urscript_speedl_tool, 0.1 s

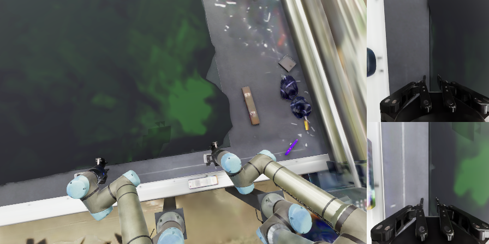R 255 1021 37, -3 98 22, -14 -22 97, 35. L -350 1020 -50, -3 97 22, -14 -22 96, 35. Camera 1057, 8 98 20, 100 -8 0

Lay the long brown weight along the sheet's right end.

speedl(in_tool([-0.044, 0.078, -0.171, -0.01, 0.03, -0.20]), a=5) # right
rq_move(137) # right
speedl(in_tool([0.000, 0.034, -0.192, -0.04, 0.01, -0.01]), a=5) # left
rq_move(90) # left
